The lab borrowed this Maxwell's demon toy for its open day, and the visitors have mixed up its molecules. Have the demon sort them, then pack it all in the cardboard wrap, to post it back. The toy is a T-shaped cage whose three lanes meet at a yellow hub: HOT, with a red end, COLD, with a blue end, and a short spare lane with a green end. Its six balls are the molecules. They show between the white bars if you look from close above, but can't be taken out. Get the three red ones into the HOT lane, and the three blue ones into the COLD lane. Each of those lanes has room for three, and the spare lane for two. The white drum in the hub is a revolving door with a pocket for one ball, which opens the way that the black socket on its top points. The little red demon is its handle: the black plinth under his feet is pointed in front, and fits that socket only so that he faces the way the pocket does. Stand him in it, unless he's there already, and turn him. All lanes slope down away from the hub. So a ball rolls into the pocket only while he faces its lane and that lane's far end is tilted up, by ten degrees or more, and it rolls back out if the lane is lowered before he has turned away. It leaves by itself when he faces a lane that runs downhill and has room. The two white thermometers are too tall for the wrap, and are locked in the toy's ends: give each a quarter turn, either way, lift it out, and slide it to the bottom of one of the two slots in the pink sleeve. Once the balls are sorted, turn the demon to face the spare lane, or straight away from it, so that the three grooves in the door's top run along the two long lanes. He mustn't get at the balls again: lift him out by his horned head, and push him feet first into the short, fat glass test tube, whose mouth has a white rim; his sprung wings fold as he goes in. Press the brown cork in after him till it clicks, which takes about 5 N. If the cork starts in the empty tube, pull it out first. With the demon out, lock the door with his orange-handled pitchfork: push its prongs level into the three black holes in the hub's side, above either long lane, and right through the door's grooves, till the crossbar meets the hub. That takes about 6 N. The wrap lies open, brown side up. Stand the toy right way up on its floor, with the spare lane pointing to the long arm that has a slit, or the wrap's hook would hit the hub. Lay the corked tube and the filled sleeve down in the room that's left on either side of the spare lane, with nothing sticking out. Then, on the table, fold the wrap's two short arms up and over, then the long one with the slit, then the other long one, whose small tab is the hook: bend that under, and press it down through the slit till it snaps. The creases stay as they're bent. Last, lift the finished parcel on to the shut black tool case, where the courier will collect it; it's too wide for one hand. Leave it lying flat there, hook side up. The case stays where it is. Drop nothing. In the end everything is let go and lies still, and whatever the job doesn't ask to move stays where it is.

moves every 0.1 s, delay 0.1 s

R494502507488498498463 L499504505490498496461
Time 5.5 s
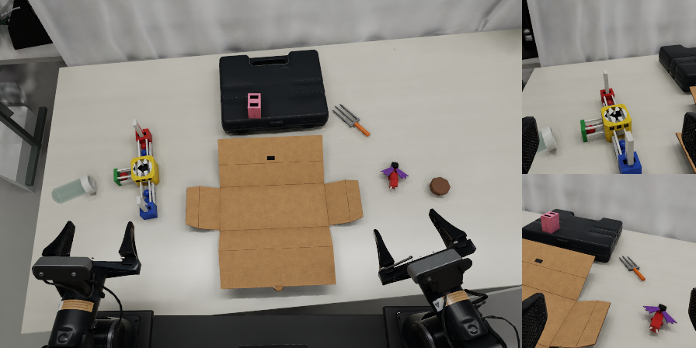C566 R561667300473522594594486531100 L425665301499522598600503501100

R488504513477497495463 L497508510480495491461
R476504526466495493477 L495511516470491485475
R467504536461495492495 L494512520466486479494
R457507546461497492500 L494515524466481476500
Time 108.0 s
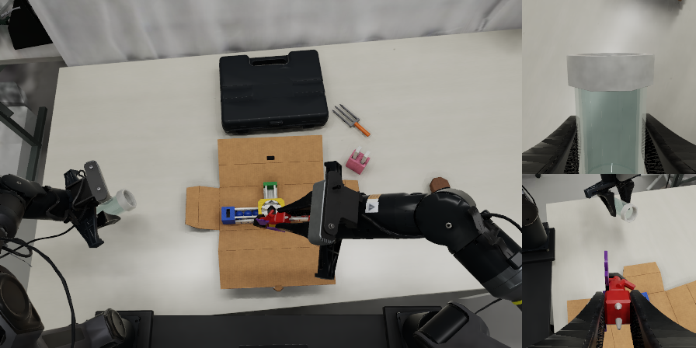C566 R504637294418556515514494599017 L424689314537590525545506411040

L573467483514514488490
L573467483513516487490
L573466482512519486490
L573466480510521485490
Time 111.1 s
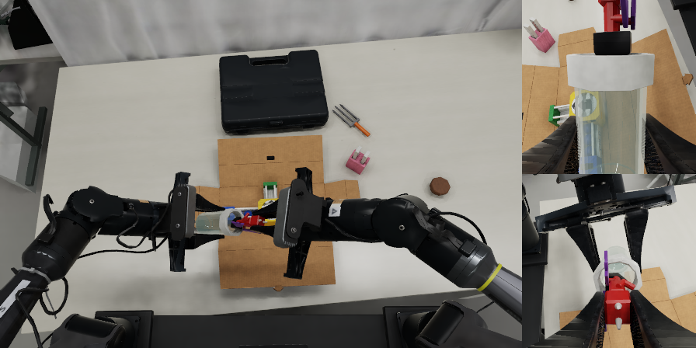C566 R494646295419556515514493599017 L479665300577562512500519402040

R495505502
R495504501
R495505501
R494505501
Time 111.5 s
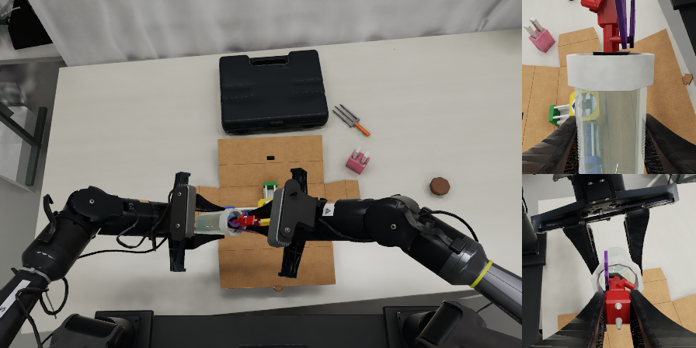C566 R492647296419556515514493599017 L479665300577562512500519402040

R495504501
R495505501
R495505501
R495505501
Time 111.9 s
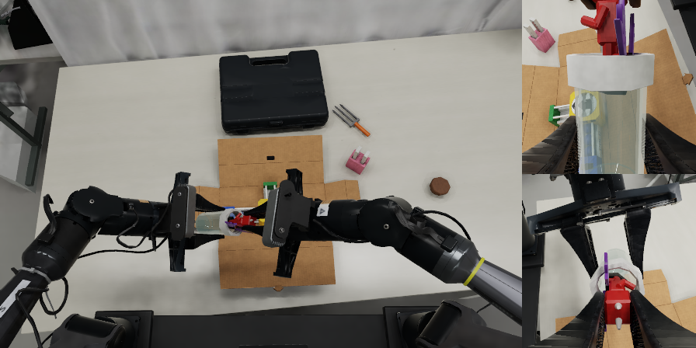C566 R491649296419556516514492599017 L479665300577562512500519402040

R494506501
R494506500
R495506499
R495505499
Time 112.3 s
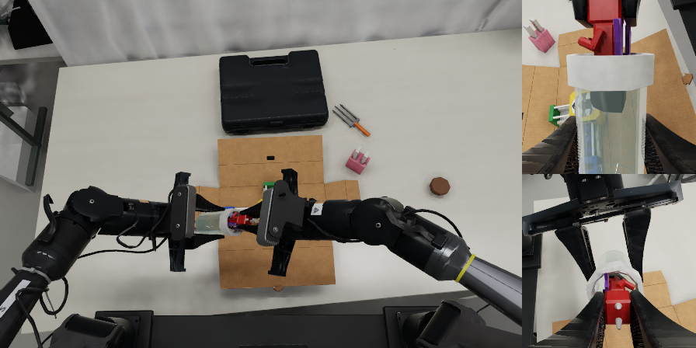C566 R489650297419556516514492599017 L479665300577562512500519402040

R494506499
R494506499
R494506500
R494506500
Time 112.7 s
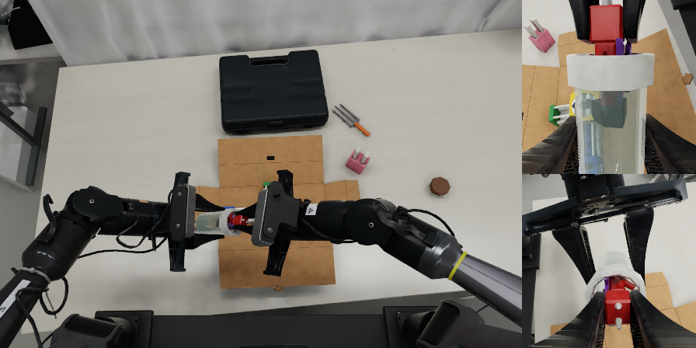C566 R487652297419556516514492599017 L479665300577562512500519402040

R495505499
R497503499
R498501498
hold
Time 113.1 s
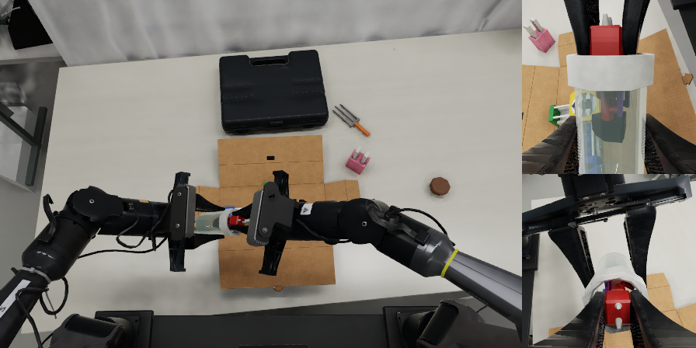C566 R486653298419556516514492599017 L479665300577562512500519402040

hold
hold
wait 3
R500500499500500500514
R500500499500500500508
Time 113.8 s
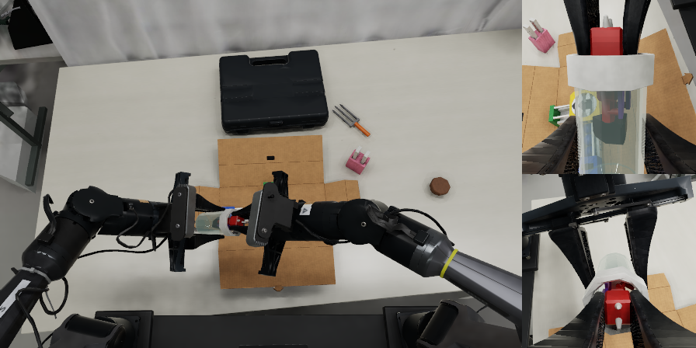C566 R485653297419556516514492599018 L479665300577562512499519402040

R501500499500500500505
hold
hold
hold
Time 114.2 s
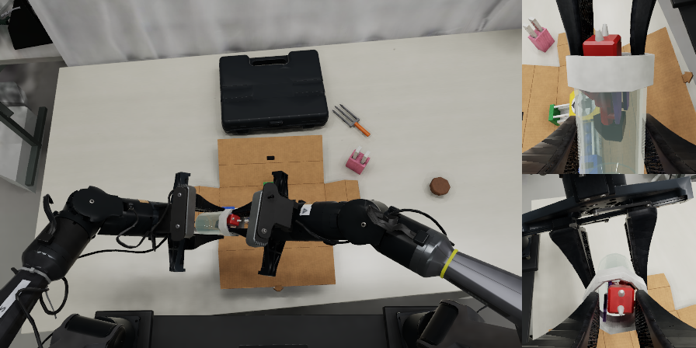C566 R485653297419556516514492599024 L479665300577563512499520402040

R510493497
R519484495
R528481496500501499500
R534482498500502498500
R545499508498508495500
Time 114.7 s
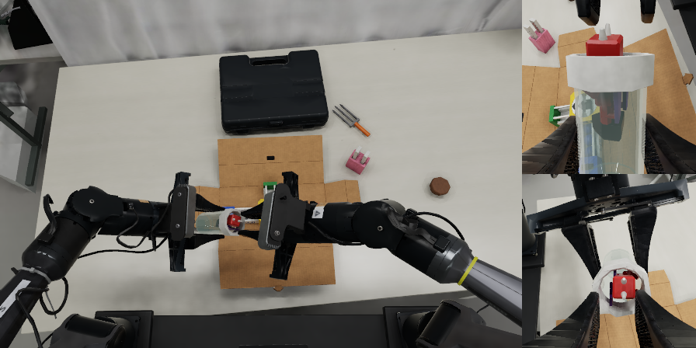C566 R492649295419556516514492599024 L479665300577562512500519402040

R555515518497514492500
R563527523495520489500
R567531525495522488500
R569531526493524488538
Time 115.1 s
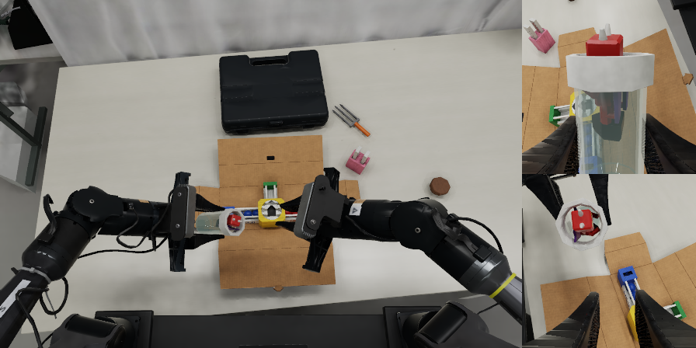C566 R511655302429565527531495595024 L479665300577562512500519402040

R569531526492525488538
R569531525490526488524
R570531524489527487506
R570531524487527487500
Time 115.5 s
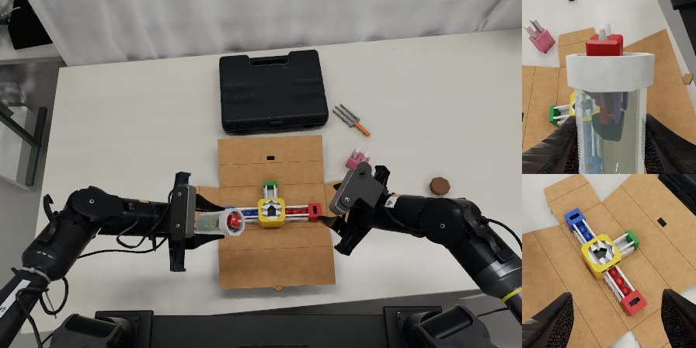C566 R533665311449577538557498582062 L479665300577562512500519402040

R570532524484527488500
R571534524481526489500
R571532524481525489500
R570530524481524490500
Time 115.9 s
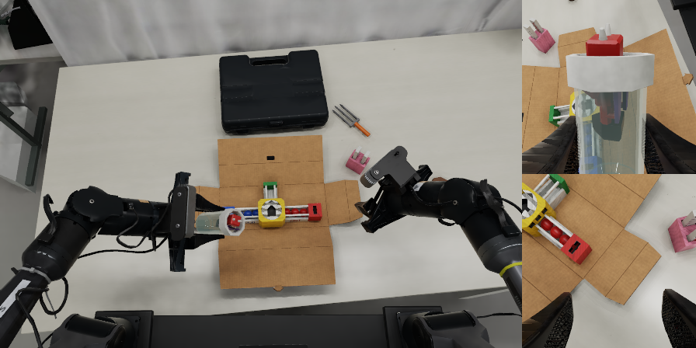C566 R555677318470590533578503562062 L479665300577562512500519402040

R570530524480523490500
R571530524481522491500
R571530523481521491500
R572530522483519491500
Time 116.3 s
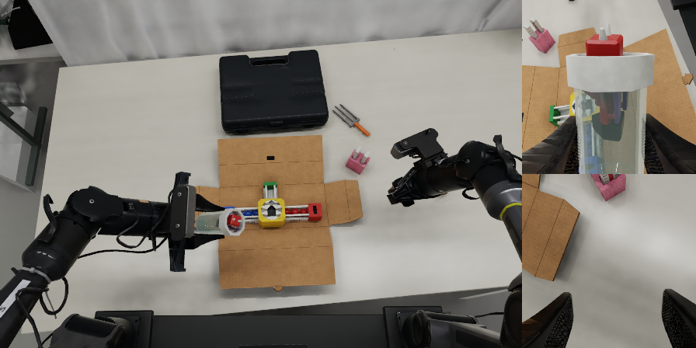C566 R576687327486597518592506540062 L479665300577562512500519402040

R572530522484518491500
R564526518487515492500
R557522516489512492500
R536513509493507495500
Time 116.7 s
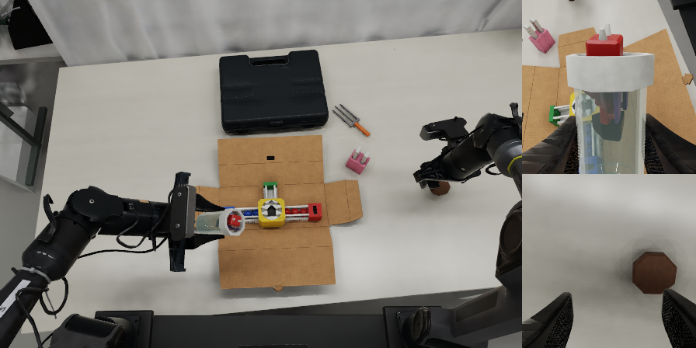C566 R596697335497600504597502523062 L479665300577562512500519402040

R520506504497504497500
R509501500
R506499499
R506499499
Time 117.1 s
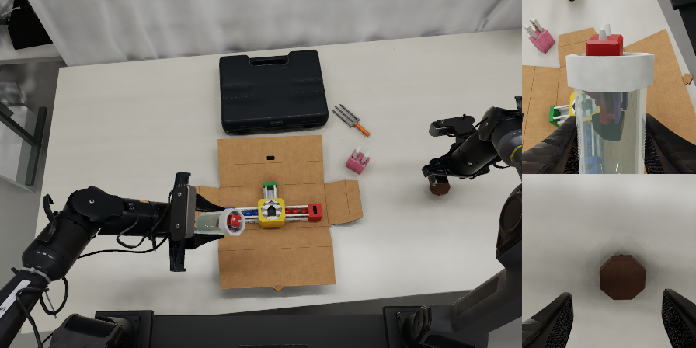C566 R600698336499600501598501520062 L479665300577562512500519402040

R506499499
R505499500
R503499500
hold
hold
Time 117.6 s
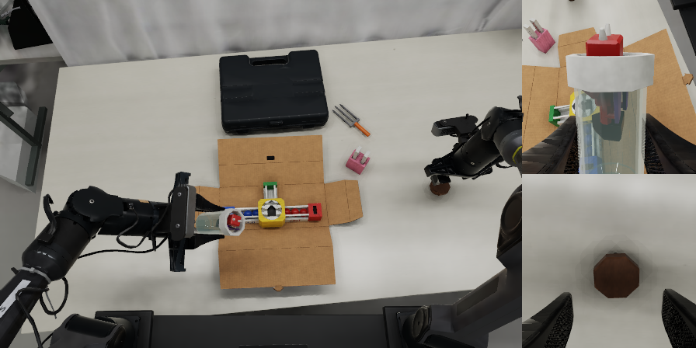C566 R601698336500600501598500519062 L479665300577562512500519402040

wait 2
R501512500
R501524499
R501530499
R501530500
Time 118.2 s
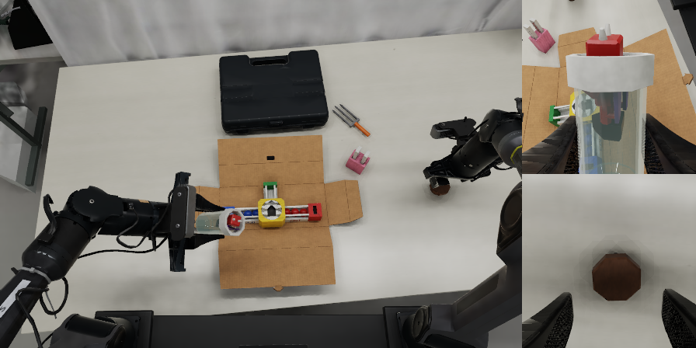C566 R601703335499600499598501519062 L479665300577562512500519402040

R500525501
R500521501
R500513501
R500507501
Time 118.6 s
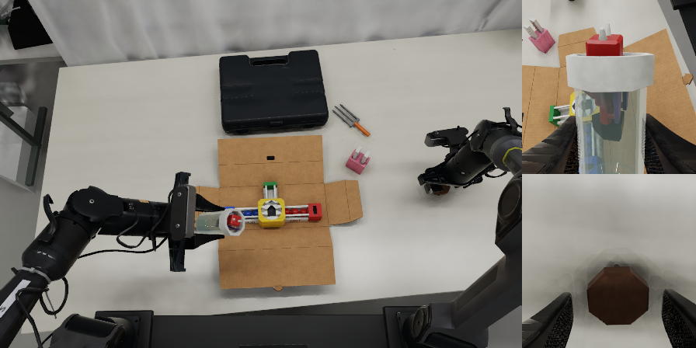C566 R601710335499600500598501519062 L479665300577562512500519402040

R500503501
R500502500
R500502500
hold
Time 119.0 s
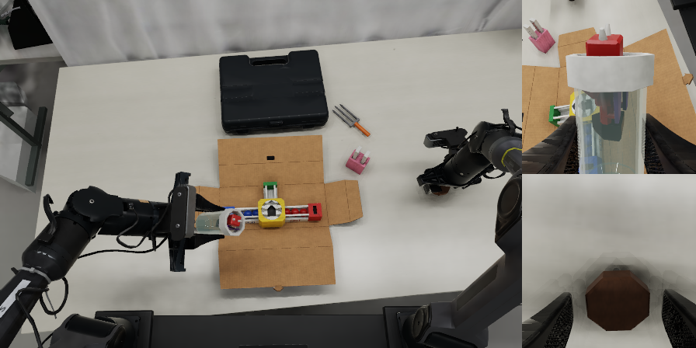C566 R602710335499600500598501519062 L479665300577562512500519402040

hold
hold
hold
hold
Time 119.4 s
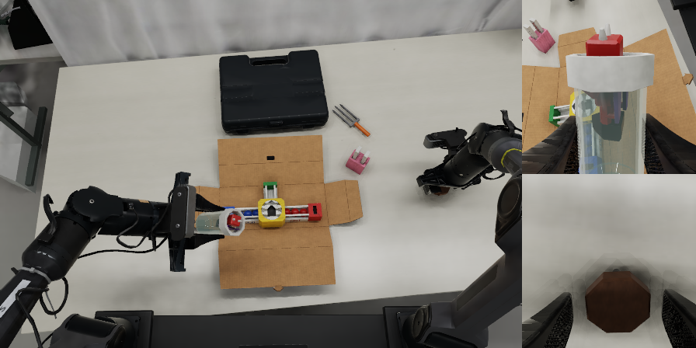C566 R602711335500600501598500519062 L479665300577562512500519402040

R500500500500500500460
R500500500500500500460
R500500500500500500460
R500500500500500500460
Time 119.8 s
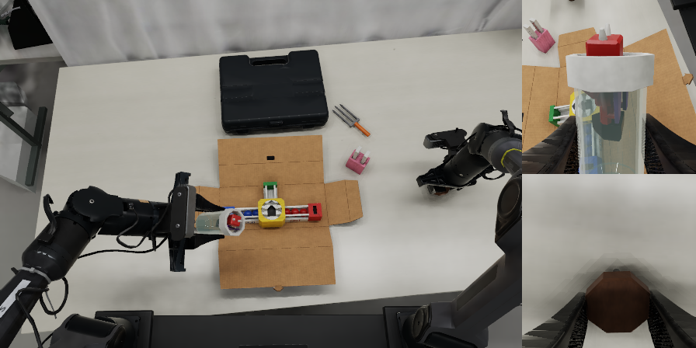C566 R602711335499600501598500519041 L479665300577562512500519402040

R500500500500500500460
R500500500500500500460
R500486500
R499472500
R484462495502495501490
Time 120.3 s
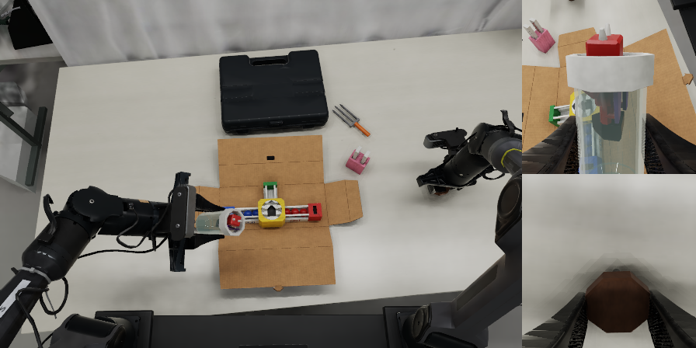C566 R602709335500600501598500519041 L479665300577562512500519402040

R468458490504491503490
R449459483508485504490
R435463478510482506490
R428463476513479507490
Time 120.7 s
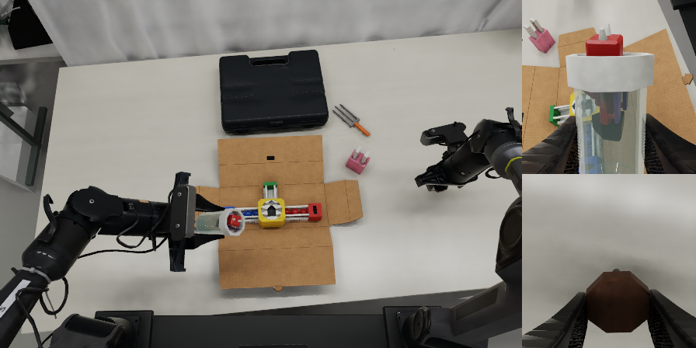C566 R590696330497600508595500532041 L479665300577562512500519402040

R428463478515477507490
R428462479517475507490
R429462480519474507490
R428462480520473509490
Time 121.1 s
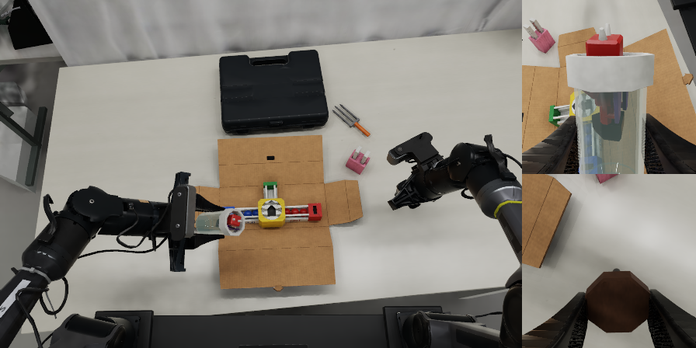C566 R567684321487597522583499556041 L479665300577562512500519402040

R428461479520472510490
R428461479519471511490
R428460478518471511490
R429460477516471512490
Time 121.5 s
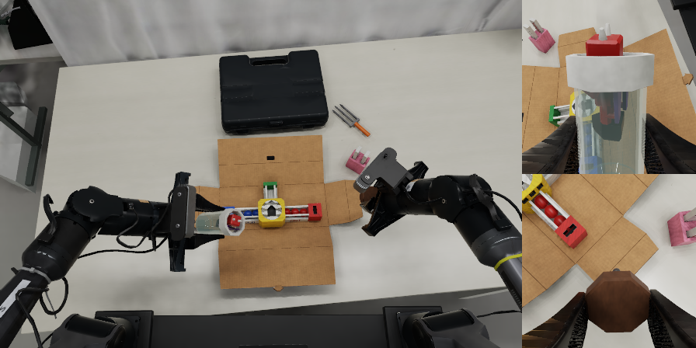C566 R545673314468589533561492579041 L479665300577562512500519402040

R429459476515470512490
R429458477513471513490
R428455477512471514490
R428454477511473514490
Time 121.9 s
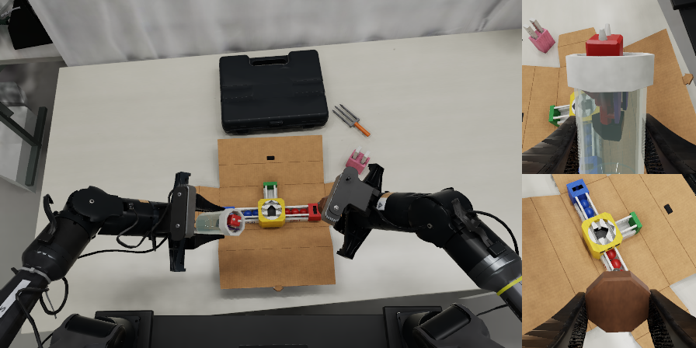C566 R523662305447579530532487594041 L479665300577562512500519402040

R428454476509474514490
R433460478507477512490
R439464480506480511490
R453478488504487509490
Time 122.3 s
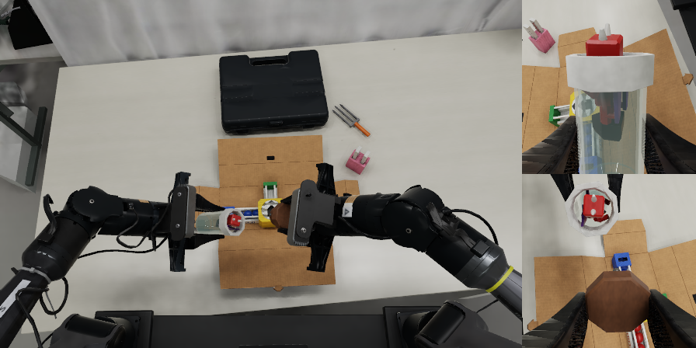C566 R502650298431570519508481598041 L479665300577562512500519402040

R465491494502493506490
R476499499501497504490
R482501502500499503490
R484500502500499503490
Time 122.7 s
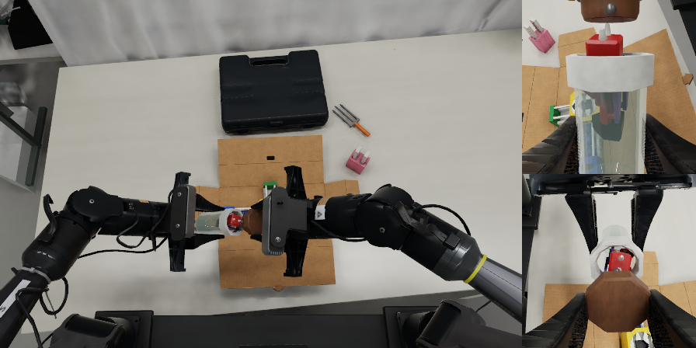C566 R494650297428568516502480598041 L479665300577562512500519402040

R485500501500499503490
R488498501
R492495500
R494494500
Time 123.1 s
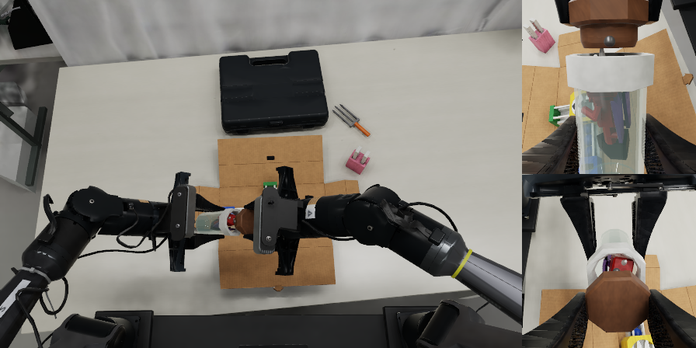C566 R491652297428567515502480598041 L479665300577562512500519402040

R495494499
R495494499
R495494499
R495494499
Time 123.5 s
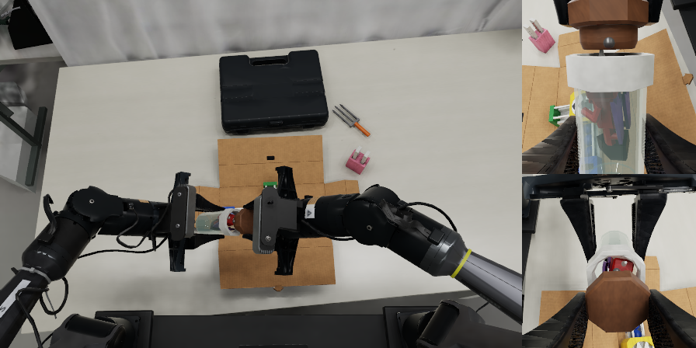C566 R491652297427567515502480598041 L479665300577562512500519402040

R497496500
R498498500
hold
hold
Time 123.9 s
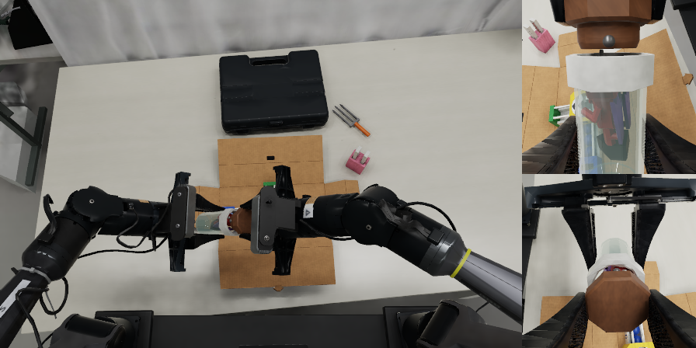C566 R490651297426566515502480598041 L479665300577562512500519402040

hold
R500501500
R499502500
R498503500
R498503500
R499503500
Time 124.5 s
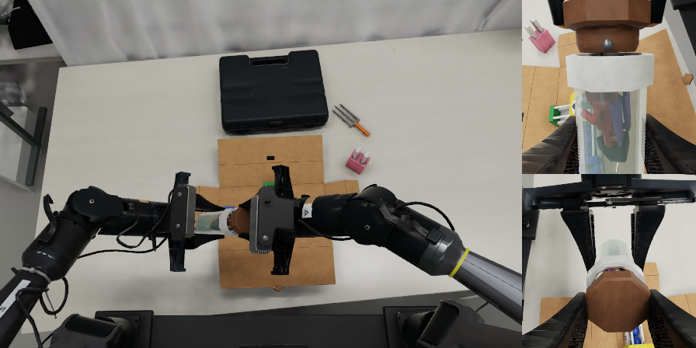C566 R489651297426565515502480598041 L479665300577562512500519402040

R500503500
hold
R500502500
R501502500
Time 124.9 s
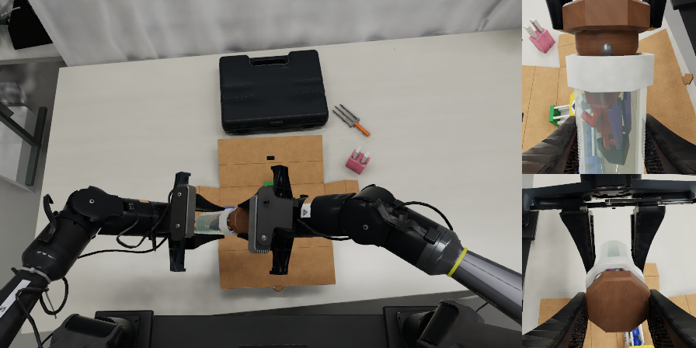C566 R489651297426566515502480598041 L479665300577562512500519402040

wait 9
R498501500
R497502500
R495505501 L501499499
R493506502 L502498499
R494510500499500498490 L504494497500502498490
R496513499498500497490 L508489494500504496490
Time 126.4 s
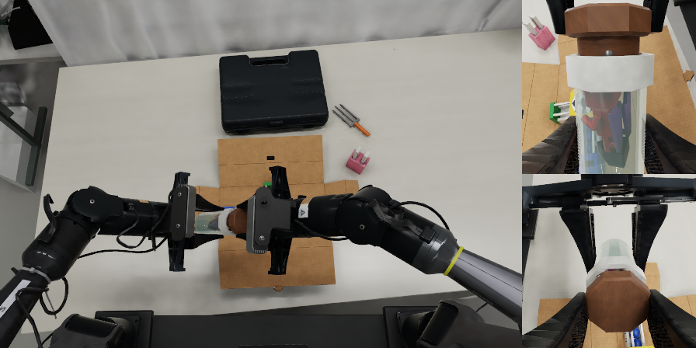C566 R488653297426566515502479598041 L479666300576563512500519402040

R497516497497500496490 L511483492500505494490
R500518497497500496490 L513479491500506493490
R501517497497499496490 L512481492501505494490
R501517497497499496490 L511481491501505494490
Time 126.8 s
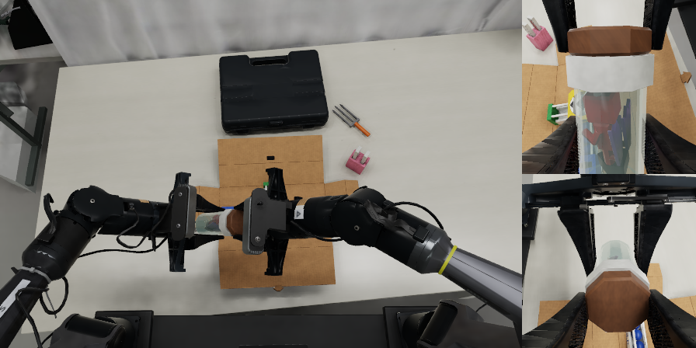C566 R487653297426566515502480598041 L479665300577563511499519402040

R501517496497499496490 L511482491501505494490
R501517496497499496490 L512482491501505493490
R501517497497499495490 L512482491501506493490
R501517497497499495490 L512482491501505493490
R501516497497499496490 L511482491501505493490
R501516497497499496490 L512482491501505493490
R501510498498499497490 L508488495501503495490
R501503500500500499490 L504494498500502497490
R501500501 L502497499500500498490
R501496502501500500490 L500501501500499499490
R500497501501500500516
R500497500501500500516
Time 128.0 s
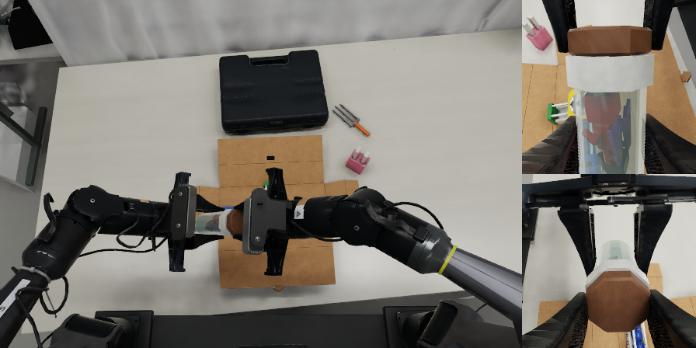C566 R487653297426566515502480598042 L479665299576563511499518402040

R500497500501500500514
R500497501
R500497501
R500497501
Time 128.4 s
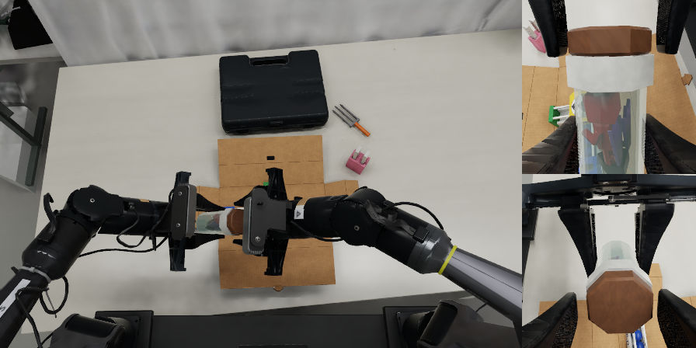C566 R487653297426566515502480598056 L479665300577562511499519402040

R500497501
R509489499
R518482496
R528487504498503498500
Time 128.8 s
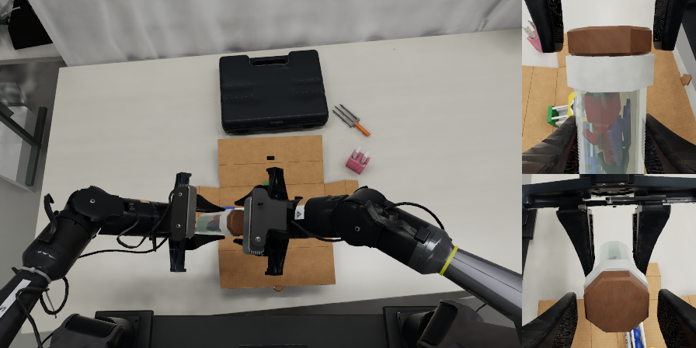C566 R489651297426566516502479598056 L479665299577562511499519402040

R535496514496507495500
R540513531493513491500
R544525541491516488500
R546531548489518486484
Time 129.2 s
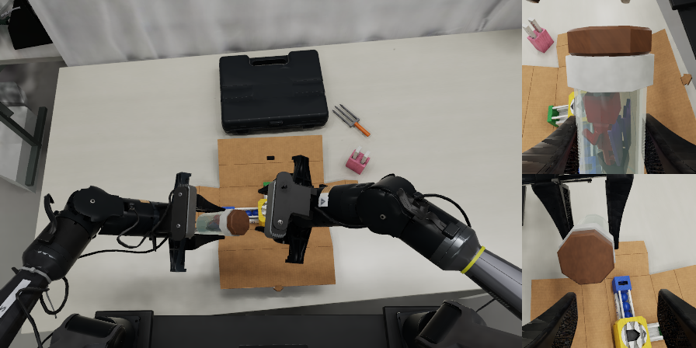C566 R500652306433572521513483598056 L479665299577562511499519402040

R547536550487519486484
R547537549486519486492 L509507506493504505490
R547537549486519487500 L518515513487507510490
R547537549485518487500 L532524524483509518490
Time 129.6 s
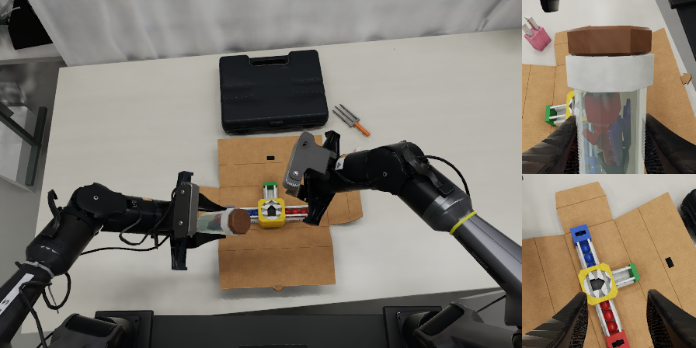C566 R515664323451584524533493594041 L482668301575566505496512401040

R548536549485517488500 L540530531482510523490
R548536548486516489500 L546533536487507526490
R548536547486516489500 L547533537492505528490
R548535547487515490500 L546533537497500528490
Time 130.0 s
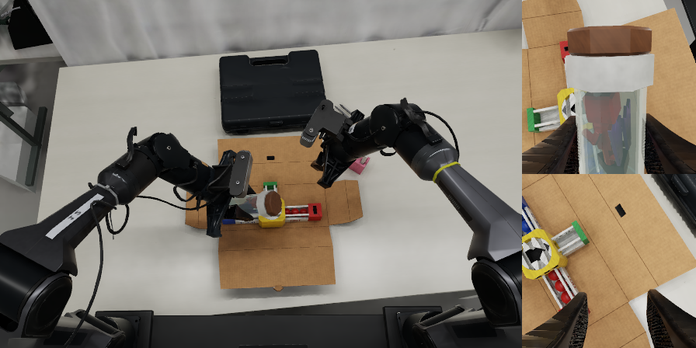C566 R529675341466592519550500587041 L496679314555582486486493401040

R548535547488515490500 L545533537501496527490
R548534547489514491500 L542537537505491526490
R548534546490514491500 L540541536508489525490
R548534546492513492500 L532538531510488522490
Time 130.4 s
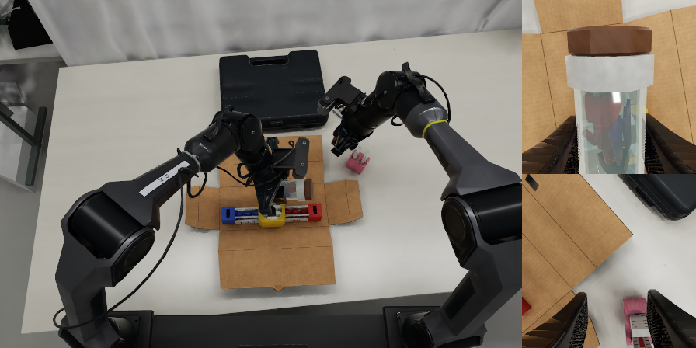C566 R544686359479597514564503577041 L512693326530595490495491401040

R548534546493513492500 L525533526510488518490
R543530539495511493500 L513517517508492511490
R538526533496509493500 L505503511506496505490
R524516518497505496500 L501494506504498502490
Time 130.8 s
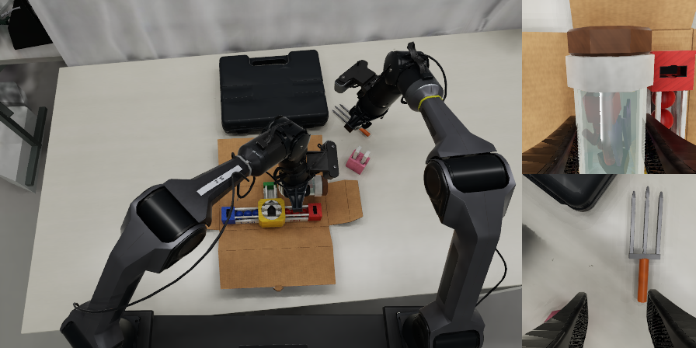C566 R557697375488599513574500568041 L518704330515599498505498400040

R513508506497503498500 L501491505503499501490
R506502498497501499500 L500491505
R503500496 L500492505
R502501496 L500494504
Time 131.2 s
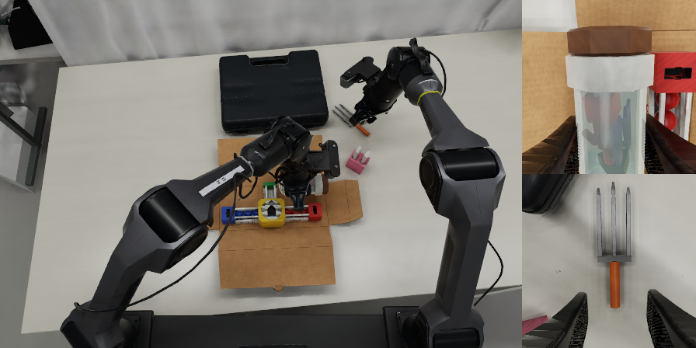C566 R560698377490599512575499566041 L518703332514599500506499400040

R502502496 L500495503
R502501497 L500497501
R502501498 L500497500
L500498500
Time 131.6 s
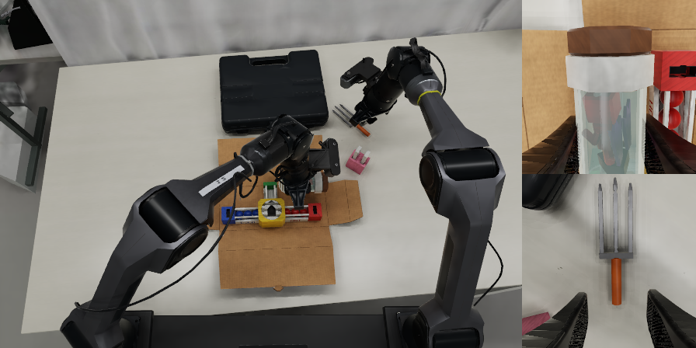C566 R560699376491599510575500566041 L517702332514599501506500400040

L500498500
hold
hold
hold
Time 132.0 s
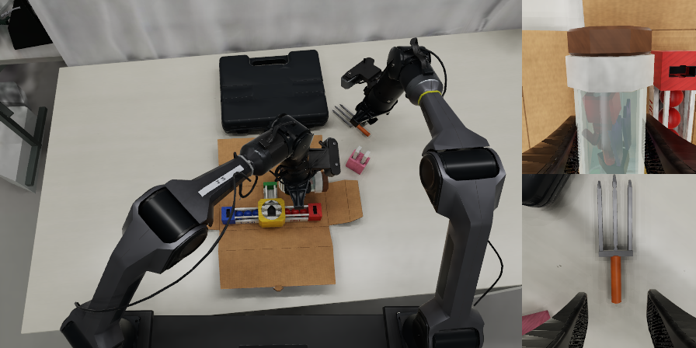C566 R560699376491599510575500566041 L517702332514599501506500400040

hold
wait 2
R499510501 L501508498
R498520503500501500500 L502515497
R498527503 L502522496
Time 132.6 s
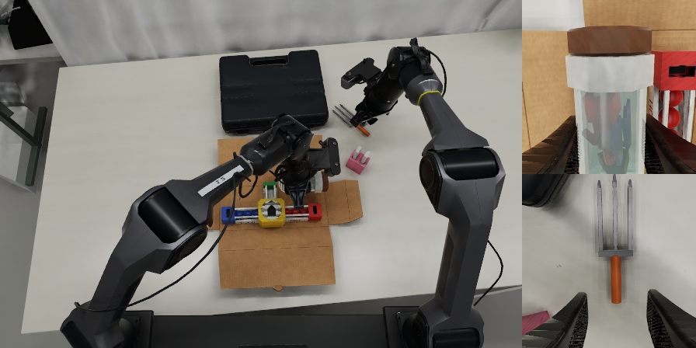C566 R560700376491599509575501566041 L517702332514599501506500400040

R497531504 L502526497
R497528504 L502525499
R496524504 L501523499
R496519503 L501520499
